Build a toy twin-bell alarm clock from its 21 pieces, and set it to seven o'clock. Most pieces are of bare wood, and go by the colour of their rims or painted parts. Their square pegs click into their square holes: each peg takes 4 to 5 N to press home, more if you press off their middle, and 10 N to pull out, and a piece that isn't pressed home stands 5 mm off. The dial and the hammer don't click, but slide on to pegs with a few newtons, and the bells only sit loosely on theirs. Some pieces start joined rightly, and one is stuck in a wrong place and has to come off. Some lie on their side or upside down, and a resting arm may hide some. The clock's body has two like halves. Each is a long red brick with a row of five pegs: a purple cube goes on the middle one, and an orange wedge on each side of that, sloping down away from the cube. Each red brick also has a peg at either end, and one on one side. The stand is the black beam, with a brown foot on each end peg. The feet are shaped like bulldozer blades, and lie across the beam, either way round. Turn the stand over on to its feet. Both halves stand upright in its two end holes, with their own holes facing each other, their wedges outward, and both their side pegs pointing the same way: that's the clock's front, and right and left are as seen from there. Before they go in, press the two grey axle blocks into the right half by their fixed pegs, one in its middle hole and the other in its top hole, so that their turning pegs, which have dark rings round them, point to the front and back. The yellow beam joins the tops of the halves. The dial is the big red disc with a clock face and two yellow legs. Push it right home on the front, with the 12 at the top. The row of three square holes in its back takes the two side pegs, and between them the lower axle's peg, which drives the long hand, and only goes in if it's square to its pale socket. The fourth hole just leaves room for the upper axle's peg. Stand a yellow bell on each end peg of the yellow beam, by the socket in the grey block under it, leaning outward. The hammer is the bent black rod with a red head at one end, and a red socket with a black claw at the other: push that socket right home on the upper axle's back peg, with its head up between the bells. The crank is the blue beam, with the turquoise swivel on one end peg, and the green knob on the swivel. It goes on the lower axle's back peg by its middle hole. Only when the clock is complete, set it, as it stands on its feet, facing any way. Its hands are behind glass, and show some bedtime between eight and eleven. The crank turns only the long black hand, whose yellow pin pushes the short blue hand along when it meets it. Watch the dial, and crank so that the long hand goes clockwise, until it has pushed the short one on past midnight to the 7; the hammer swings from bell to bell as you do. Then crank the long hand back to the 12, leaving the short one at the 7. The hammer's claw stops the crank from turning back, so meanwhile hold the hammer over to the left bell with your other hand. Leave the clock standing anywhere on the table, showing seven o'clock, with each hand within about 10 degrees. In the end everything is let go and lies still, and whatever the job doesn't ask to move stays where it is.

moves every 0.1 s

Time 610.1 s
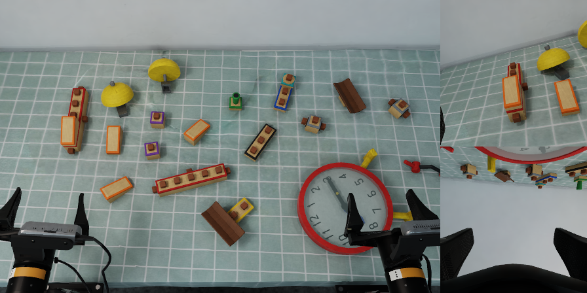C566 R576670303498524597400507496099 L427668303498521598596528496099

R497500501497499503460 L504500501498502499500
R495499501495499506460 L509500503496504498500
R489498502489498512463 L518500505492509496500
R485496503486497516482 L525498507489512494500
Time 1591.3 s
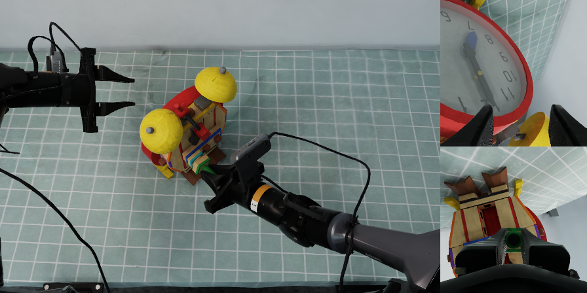C566 R496683318431549553430473434016 L462656348574558533502449586035

L500505501
L500504501
L500504501
L499504501
L499504501
L500504501
L500504502
L499504502
L500504501
L500504501
L500504502
L500504502
L500504501
L500504501
L500504501
L500504501
L500504501
L499504501
L499503501
L499502501
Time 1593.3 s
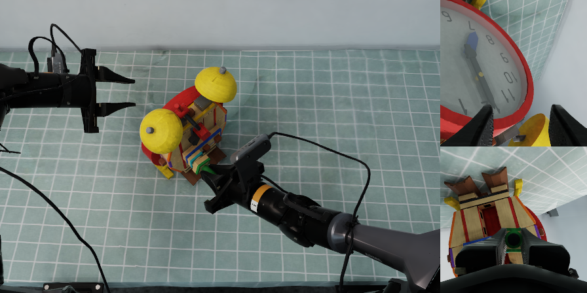C566 R496683318431549553430473434016 L462656348575558532501450587035

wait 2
R500499500
R501498501
R501498501
R501497501
R501497501
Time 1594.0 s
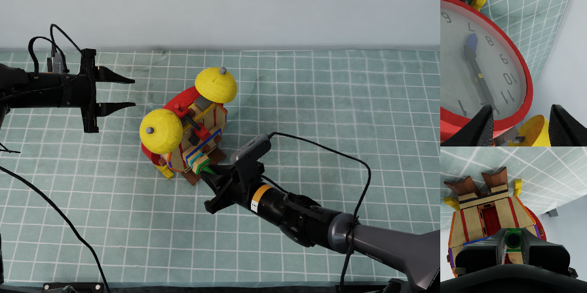C566 R496682318430549552430472434016 L462657349575558532501450587035

R501497502
R500497502
R500497502
R500497502
R500497502
R500497502
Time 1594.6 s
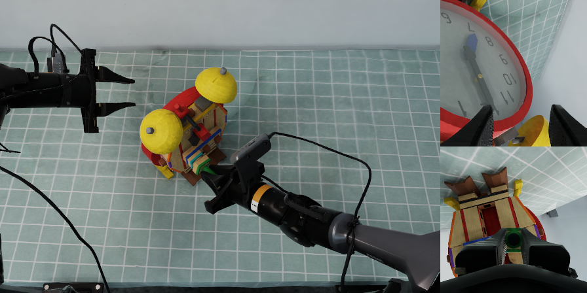C566 R496682318431550552430473434016 L462657349575558532501450587035

R500497502
R500497502
R500497502
R500498502
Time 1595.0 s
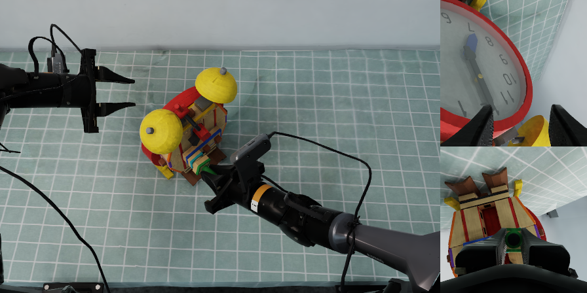C566 R496682318431550552430473434016 L462657349575558532501450587035

R500498502
R500498502
R500498502
R500498502
R500498502
R500498502
R500498502
R500498501
R500498501
R500498501
R500498501
R500498501
R500498501
R500498501
R500498501
R500498501
hold
R501499500
R501498500
R500497500
R500498500
R501498500
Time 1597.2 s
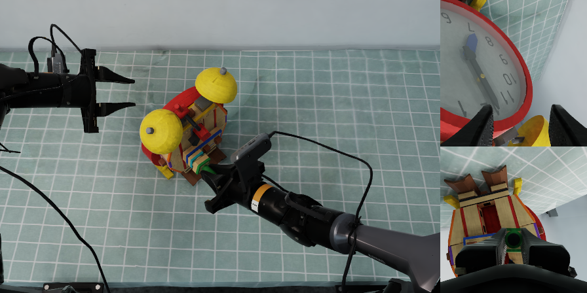C566 R496682318430549552431473433016 L462657349575558532501450587035

hold
hold
hold
hold
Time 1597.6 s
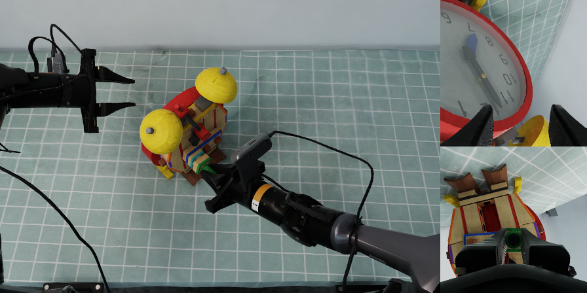C566 R497681318430549552431473433016 L462657349575558532501450587035

hold
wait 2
R500501500499500499539
R500501500499500499539
R500501500500500499525
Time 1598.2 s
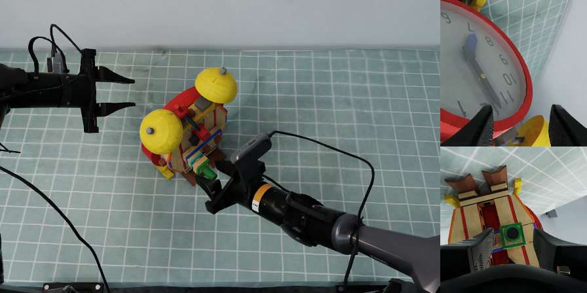C566 R497681318431550552431473433050 L462657349575558532501450587035

R499500501500501500506
hold
hold
hold
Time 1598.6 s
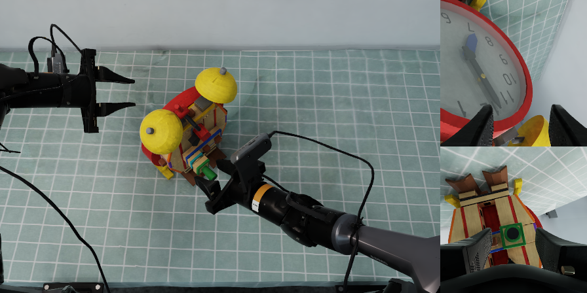C566 R497681318431550552431474433053 L462657349575558532501450587035

hold
hold
R504499497
R508497494
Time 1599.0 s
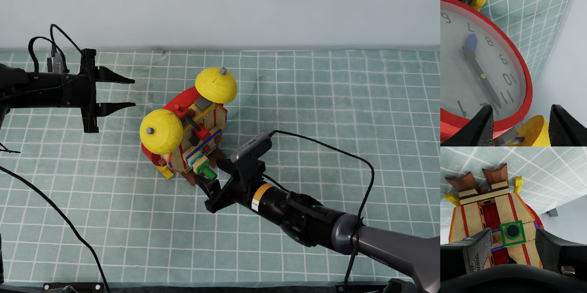C566 R497680318431549553430474433053 L462657349575558532501450587035

R515494488
R521494483
R527493478
R528492478
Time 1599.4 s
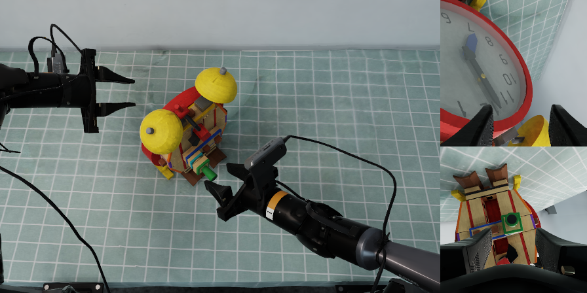C566 R503675313430548553430474433053 L462657349575558532501450587035

R522495483
R519497485
R517497486
R516498487
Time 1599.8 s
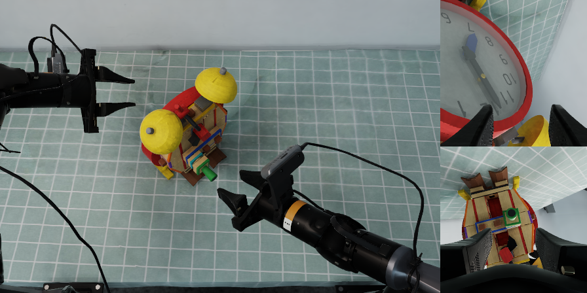C566 R509672308430548553431473433053 L462657349575558532501450587035

R514499489
R511502491
R510502493
R509503494
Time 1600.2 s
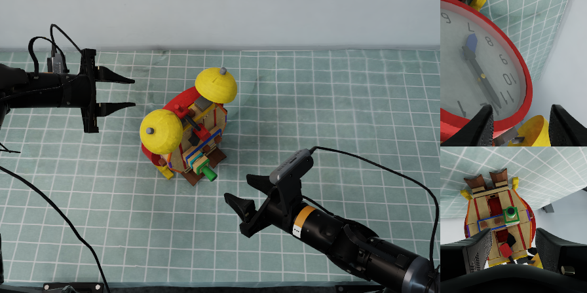C566 R511670305430548553431473433053 L462657349575558532501450587035

R509502494
R510502494
R510502494
R508503496
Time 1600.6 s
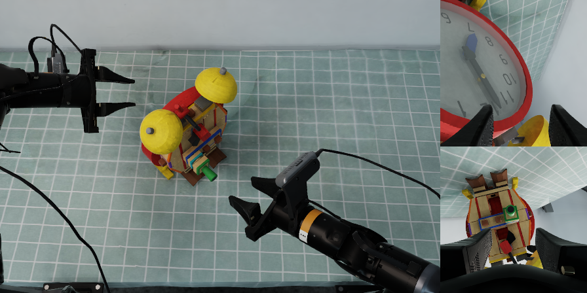C566 R513668304430548553431473433053 L462657349575558532501450587035

R506505498
R504506499
R504506499
R504506499
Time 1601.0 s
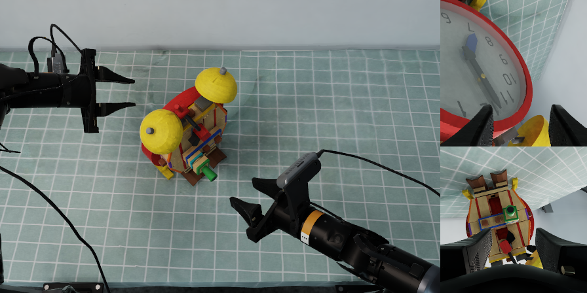C566 R514668303430548553431473433053 L462657349575558532501450587035

R504506500
R504506500
R504505500
R504505500
